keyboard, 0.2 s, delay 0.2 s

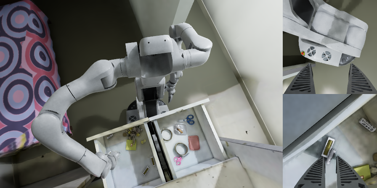R -174 1040 -218, 7 100 -5, 33 3 94, 36. L 249 1323 273, -9 92 -39, -43 31 84, 119. Base. Camera 1055, 0 97 23, 100 0 0

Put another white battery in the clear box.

R> d1 s1 z2
